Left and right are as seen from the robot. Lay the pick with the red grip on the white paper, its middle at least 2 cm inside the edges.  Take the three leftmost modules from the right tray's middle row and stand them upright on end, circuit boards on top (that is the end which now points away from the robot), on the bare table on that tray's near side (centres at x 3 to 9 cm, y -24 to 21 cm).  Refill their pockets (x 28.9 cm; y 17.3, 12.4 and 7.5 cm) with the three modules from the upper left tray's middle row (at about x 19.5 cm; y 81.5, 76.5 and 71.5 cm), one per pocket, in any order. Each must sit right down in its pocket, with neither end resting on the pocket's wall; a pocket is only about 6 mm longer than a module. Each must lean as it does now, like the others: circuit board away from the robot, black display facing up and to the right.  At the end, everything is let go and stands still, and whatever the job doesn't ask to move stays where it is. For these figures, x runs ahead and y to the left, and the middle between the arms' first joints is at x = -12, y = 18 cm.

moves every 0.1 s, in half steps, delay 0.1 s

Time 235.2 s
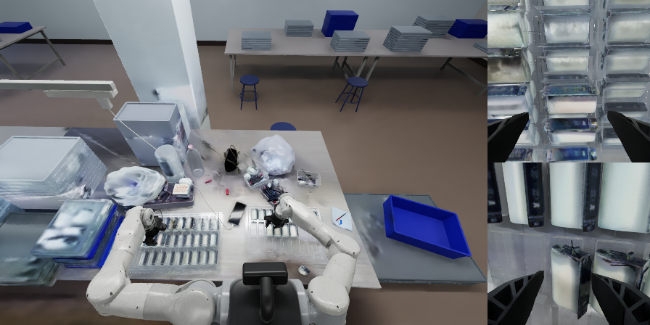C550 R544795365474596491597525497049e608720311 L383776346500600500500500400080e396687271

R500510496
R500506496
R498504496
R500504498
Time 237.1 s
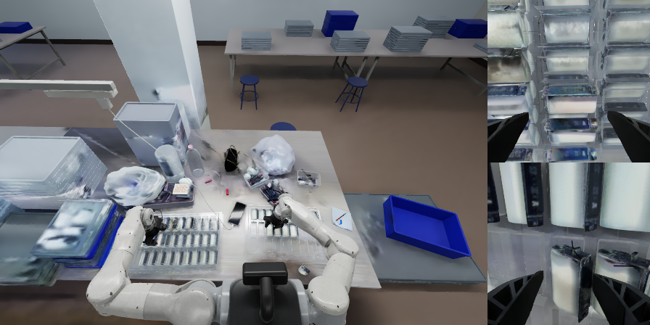C550 R543795365475596491597524497050e607720312 L383776346500600500500500400080e396687271

R488488499
R494492502
R498498502500500500484
R500504502500500500484
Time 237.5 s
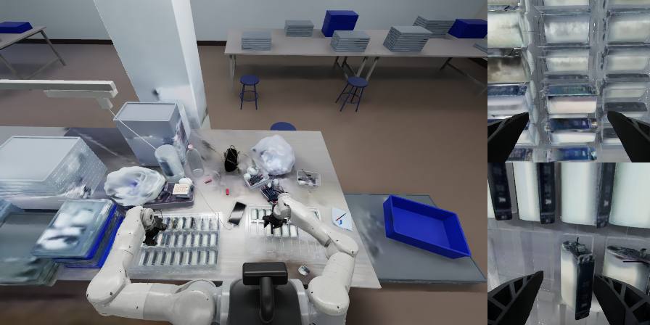C550 R541794364474596490597525497047e607720312 L383776346500600500500500400080e396687271

R502512502500500500481
R502518500500500500488
R500512498500500500478
R498504498500500500482
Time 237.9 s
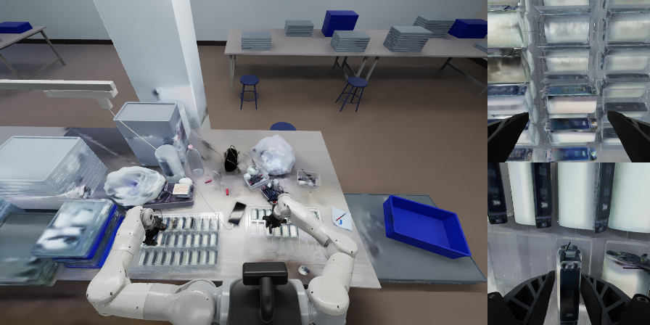C550 R542796365475596491597525497024e606721312 L383776346500600500500500400080e396687271

R496500498500500502487
R496500498500500502487
R496500498500500500487
R496488498
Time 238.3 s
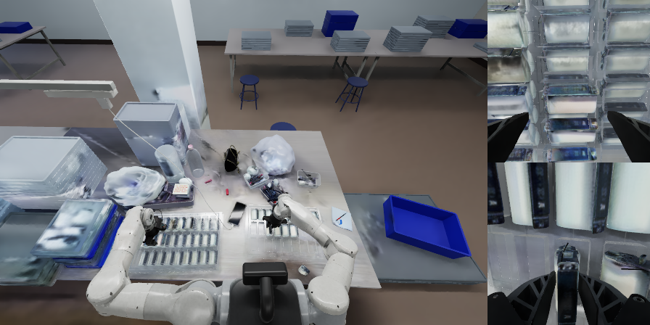C550 R542796365475596491597525497022e606721312 L383776346500600500500500400080e396687271

R496476498
R498446498
R498420500
R500444504
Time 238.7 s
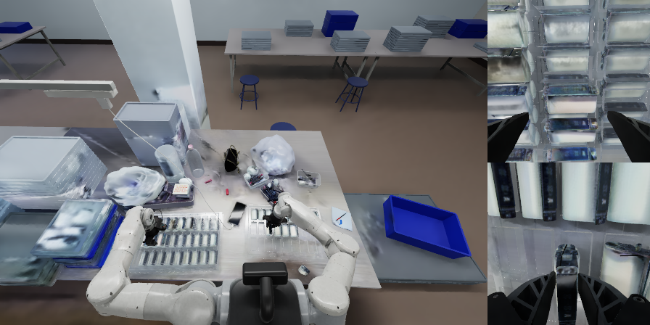C550 R541789364475596490597525496021e607719312 L383776346500600500500500400080e396687271

R505478510
R506496504
R504498504
R504498504
R504498502
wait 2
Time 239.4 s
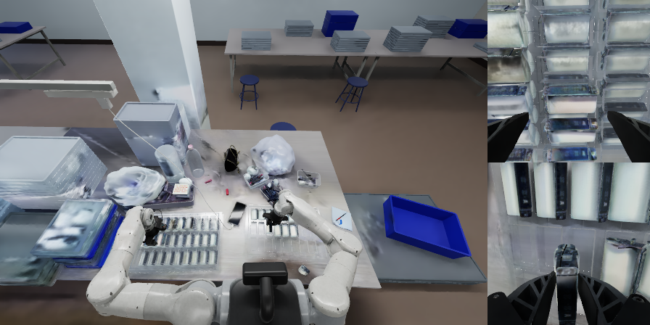C550 R541784364474596491597526497021e609716313 L383776346500600500500500400080e396687271

hold
hold
R519488491509498515490
R538478481518496527490
R562482470520498530490
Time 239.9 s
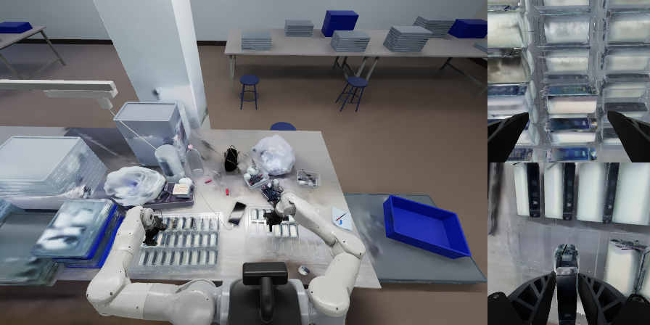C550 R541781364467594496594533500021e613715309 L383776346500600500500500400080e396687271

R565488465518498527490
R563488462518498527490
R563490462518498527490
R563492460516496527490
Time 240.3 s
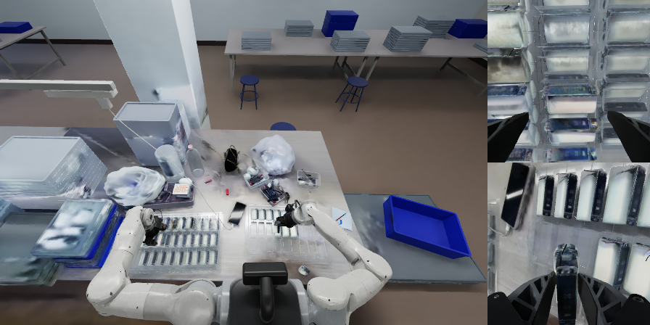C550 R550776361448585509585551510021e626713292 L383776346500600500500500400080e396687271

R563492458516496527490e542436421
R561490460516498527490e535426432
R565486463518498525490
R565488467520498526490
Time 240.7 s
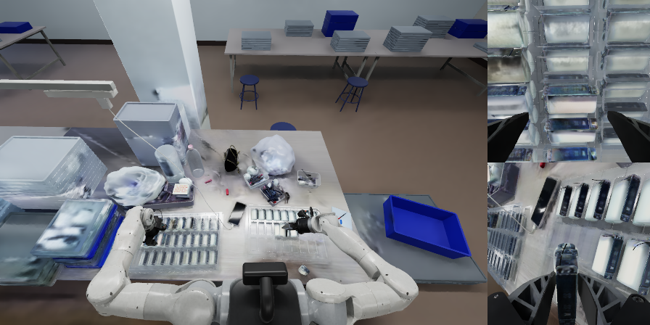C550 R561770355427566520568569524021e635702275 L383776346500600500500500400080e396687271

R563492464518496527490
R561496462516496527490
R557498464518498525490
R557506458521500514490
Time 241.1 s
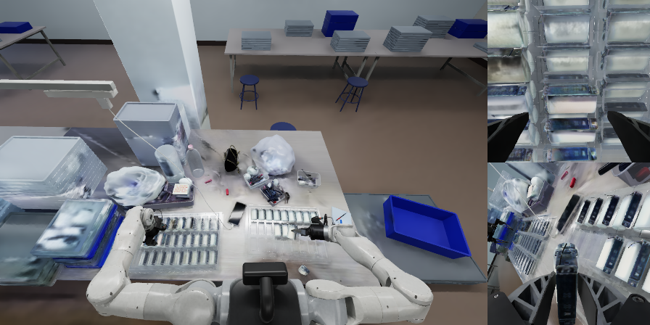C550 R571766349414544526551577538021e637693269 L383776346500600500500500400080e396687271

R560512450526502502490
R543510463516502497490
R541518461513502493490
R545518455525502492490
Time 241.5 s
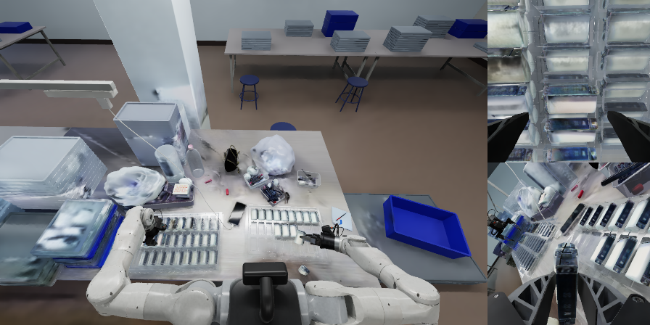C550 R580767342413537533549572549021e637687266 L383776346500600500500500400080e396687271

R542522453519502491490
R540522453519502491490
R544522449525502492490
R542524453519502493490
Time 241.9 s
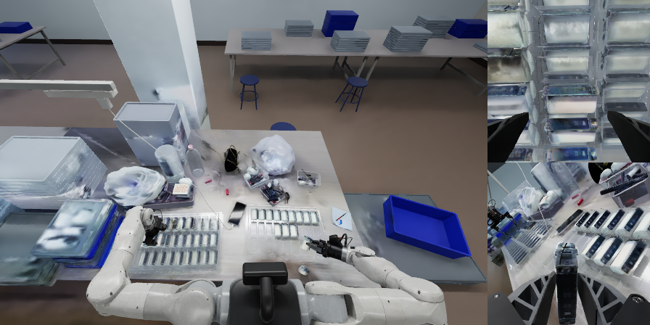C550 R589770333415533542553557562021e637682264 L383776346500600500500500400080e396687271

R541522455519502493490
R544522451525502492490
R539524455519502493490e499504512
R535526456521504493490e501514512
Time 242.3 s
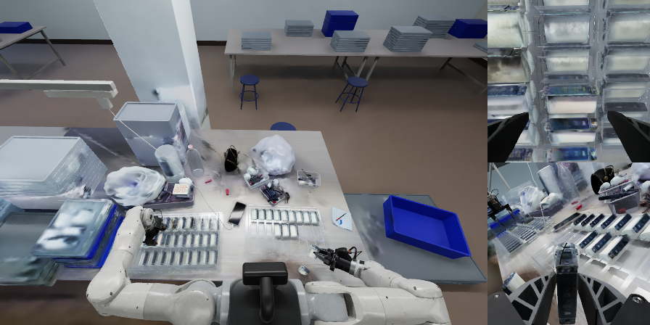C550 R597773325418529549557542571021e637682264 L383776346500600500500500400080e396687271

R537540436525504492490
R524534448514502495490
R517536461516502495490
R510524479510500497490
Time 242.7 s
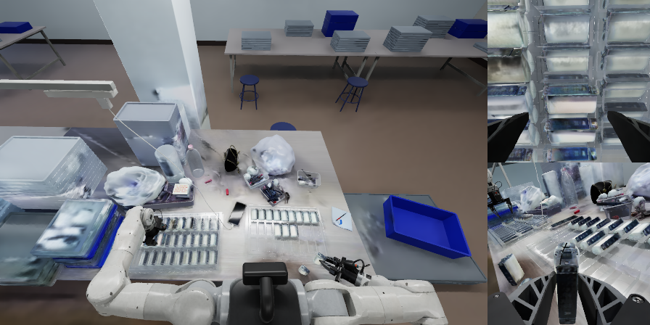C550 R604778316420525555560527575021e637686265 L383776346500600500500500400080e396687271

R498512496
R500498506
hold
hold
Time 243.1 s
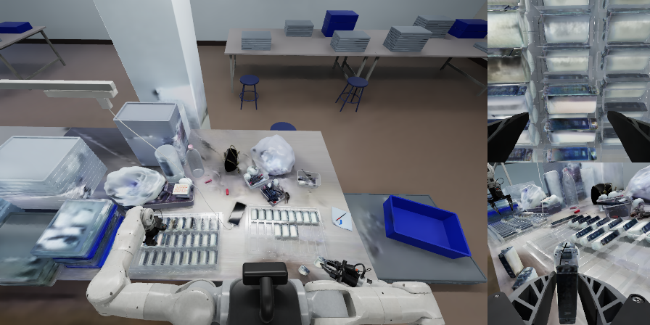C550 R605781314420524555560525576021e637689264 L383776346500600500500500400080e396687271

R498500502e500502500
R496502502e500504500
R494504502502498500490e500508502
R488506503502496502490e500512502
R488506503502496502490e500514502
R486508499502496502490e500514500
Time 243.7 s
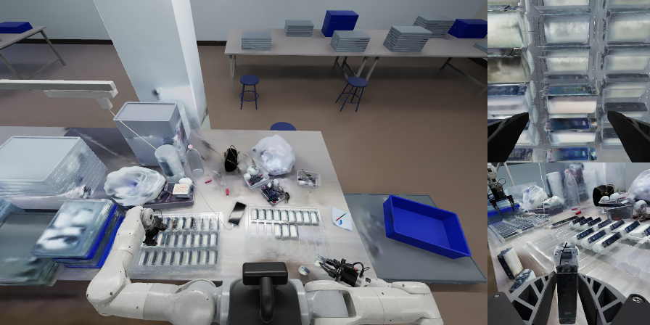C550 R603781315419523555559524577021e637690265 L383776346500600500500500400080e396687271

R488510499e500516498
R488510501502498502490e498518496
R492508503e499518492
R496508498504498502490e499518486
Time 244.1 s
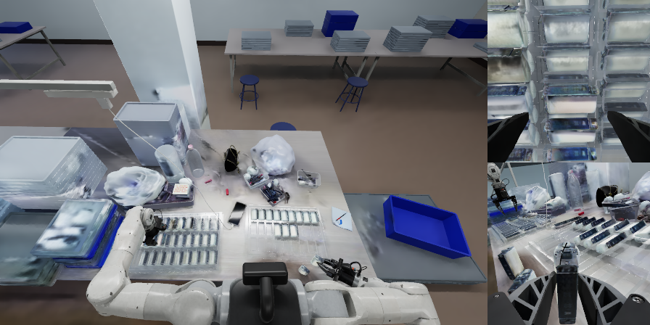C550 R601782316418522553557523578021e637692265 L383776346500600500500500400080e396687271

R503510490e499518480
R507518480498502498490e498514476
R509524465492504497490e498508472
R513522461492504497490e498506470
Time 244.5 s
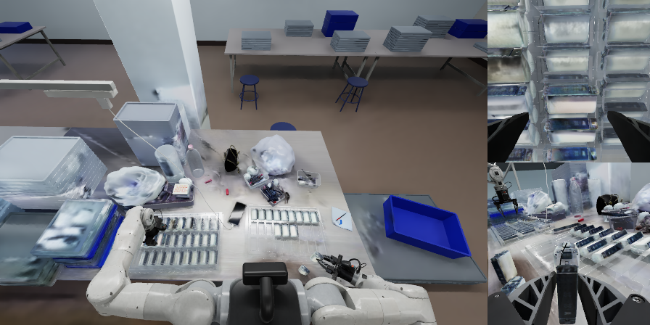C550 R601781320418518554557518580021e637695263 L383776346500600500500500400080e396687271

R519522461492504497490e498504472
R519522461490506497490e500502478
R514510477496504496490e499498484
R511508483e499498490
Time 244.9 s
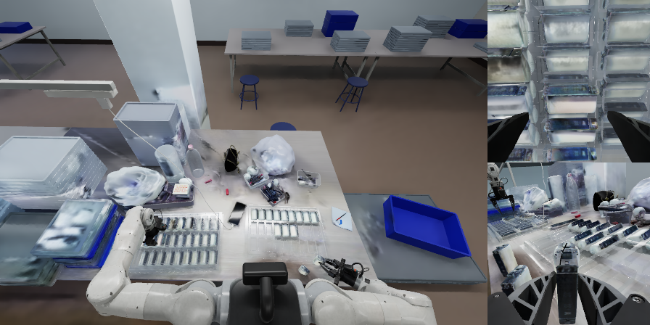C550 R605783317420520556559518578021e637696259 L383776346500600500500500400080e396687271

R505510480e500500494
R505504492e500500498
hold
hold
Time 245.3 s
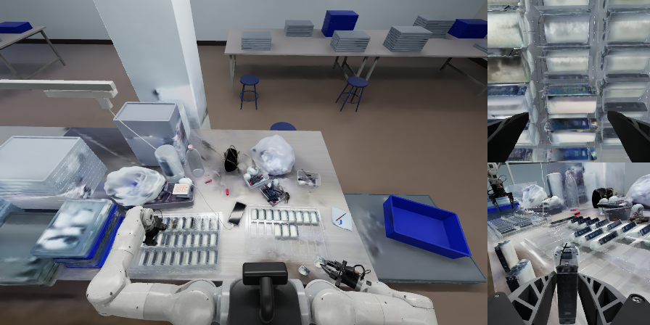C550 R606784314420522556560518578021e637696257 L383776346500600500500500400080e396687271

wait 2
R499508486508502497490
R500514476516502495490
R502516472520504497490
R502516478522506498490e464564409
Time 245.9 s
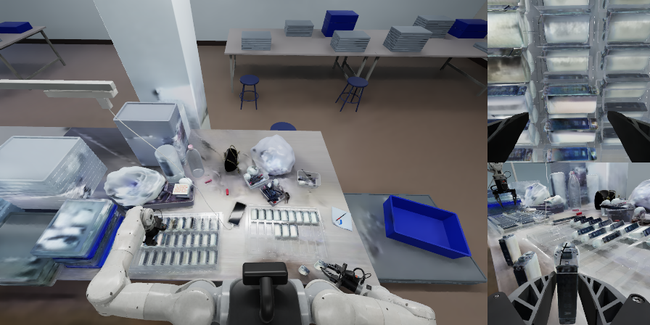C550 R605786310420520557559512580021e635699251 L383776346500600500500500400080e396687271

R501518484514508499490
R501520488506508500490
R501518490e474536466
R501512492504500500490e472538466
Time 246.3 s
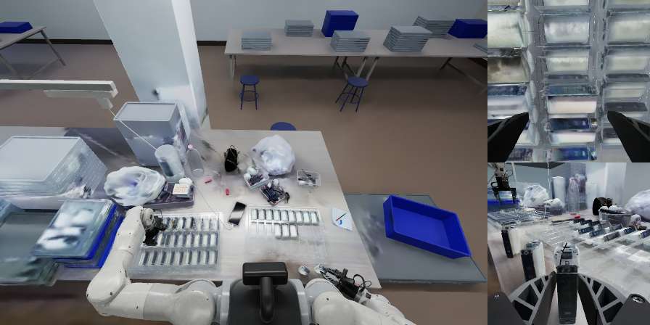C550 R606790306422517560561504579021e630708240 L383776346500600500500500400080e396687271

R502506498504504500490
R500508500
R500508502e481526483
R500510500e475532480
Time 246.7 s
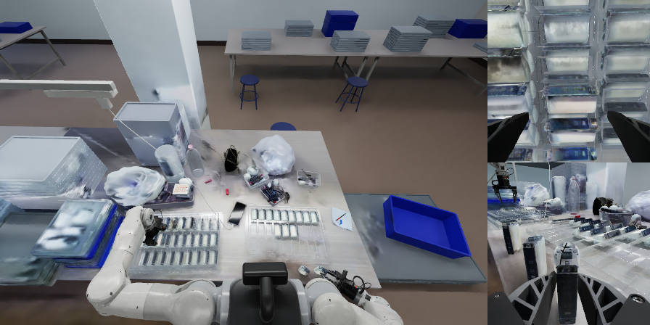C550 R606791306422517560561503579021e627713236 L383776346500600500500500400080e396687271

R502506504
R500508502
R500508502
R498506500e488516493
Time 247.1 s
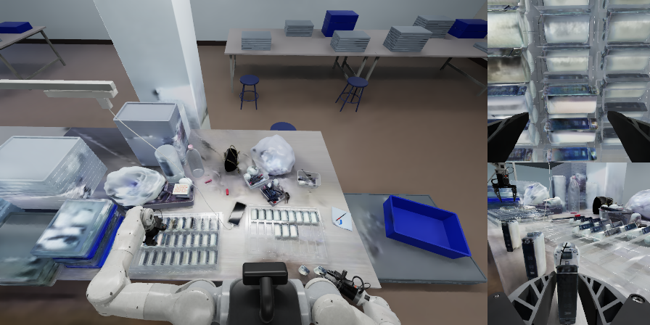C550 R606793306422516561562503578021e624717234 L383776346500600500500500400080e396687271

Re490512493
hold
hold
hold
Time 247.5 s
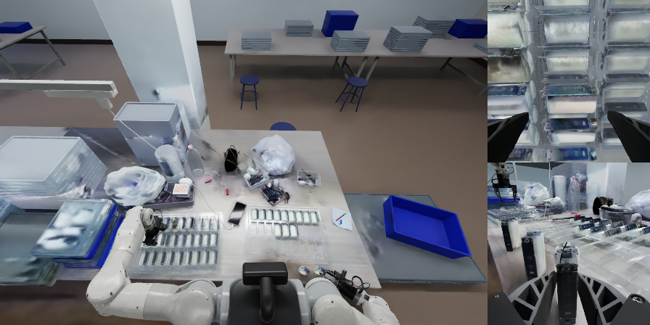C550 R606793306422516561562503578021e623719233 L383776346500600500500500400080e396687271

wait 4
R500502498500500500531
R500502498500500500531
R500498502500500500522
R500496504
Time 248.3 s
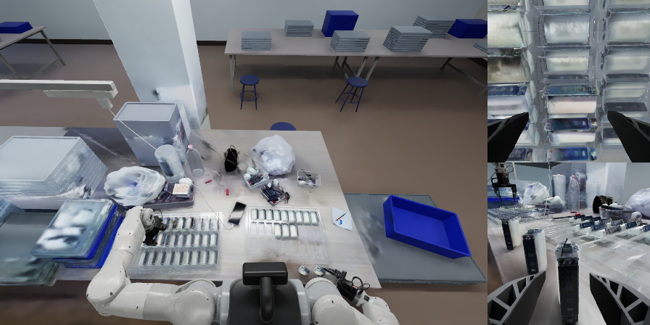C550 R606794306422516561562503578048e623718233 L383776346500600500500500400080e396687271

R513454493e502470476
R525414482e509436461
R526402468
R521408459
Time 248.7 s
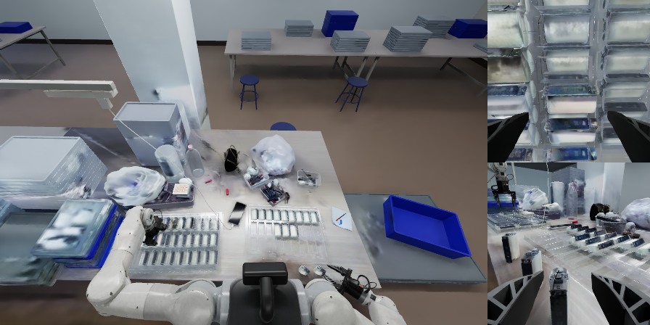C550 R609782306423515562563501578050e624712229 L383776346500600500500500400080e396687271

R510448471
R501490482
R498502494
hold
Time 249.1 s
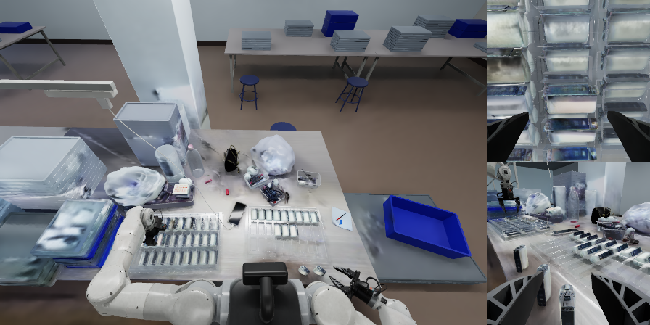C550 R612772301422516561562503578050e624703225 L383776346500600500500500400080e396687271

hold
L502512498
L502524498500498500500
L502532496500496500500
L502532496500494502500
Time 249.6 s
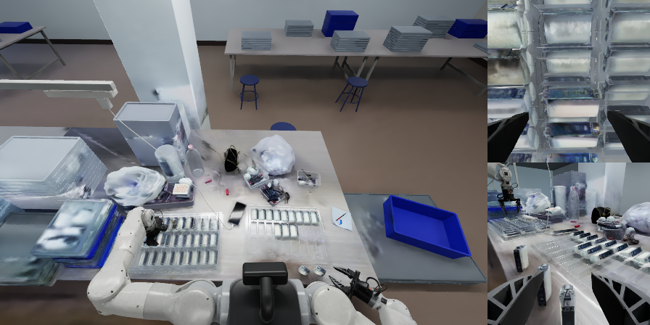C550 R612772301422516561562503578050e624703225 L383778346501600501500501400080e396687272

L502526496
L502526496
L498528498
L498522496
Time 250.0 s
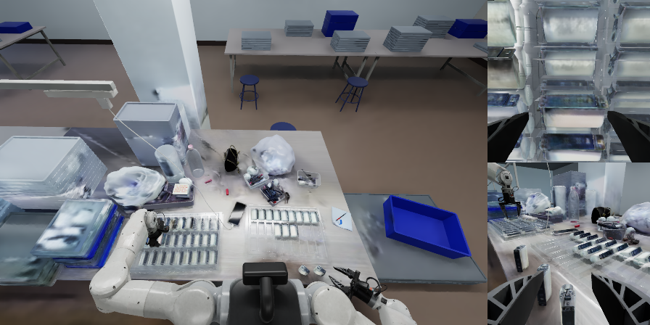C550 R612772301422516561562503578050e624703225 L383784346500600501503501400080e396686274

L498516496
L500516498
L500514496
L500508496
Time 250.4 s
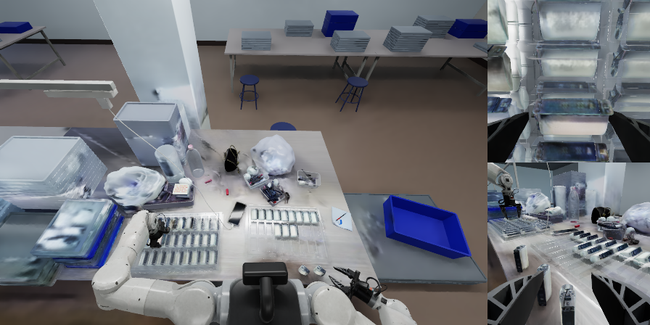C550 R612772301422516561562503578050e624703225 L383788346500600501503501400080e396686276

L498504498498500500481
L500502500500500500481e501492508
L500502498500500500488
L498500498500500500488
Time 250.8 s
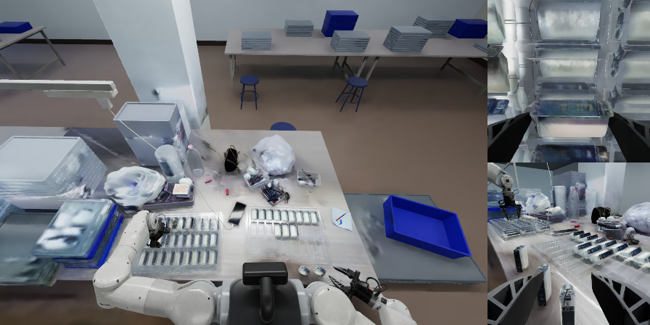C550 R612772301422516561562503578050e624703225 L383788346500600500503500400074e396685277

L500502498500500500488
L500490500
L500478500
L500470500
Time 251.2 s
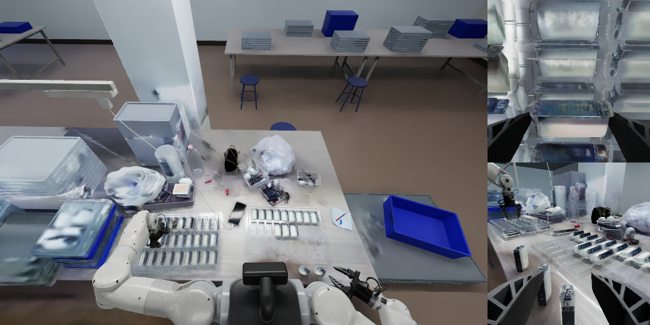C550 R612772301422516561562503578050e624703225 L383787346500600500503500400074e396685276

L500468500
L502468502
L502468504
L503466508
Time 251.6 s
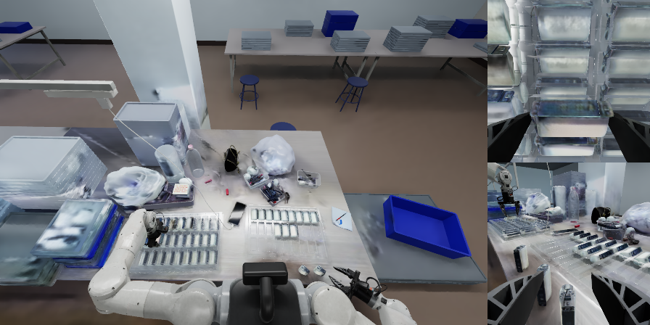C550 R612772301422516561562503578050e624703225 L383782345499600499503499400074e396686273

L502466506
L504476506
L503488508
L502496504
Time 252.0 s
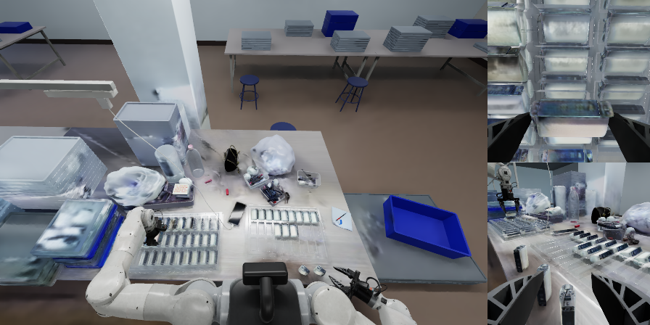C550 R612772301422516561562503578050e624703225 L383777345500600500503500400074e396686271

L502496504
L502496504
L502496504
hold
hold
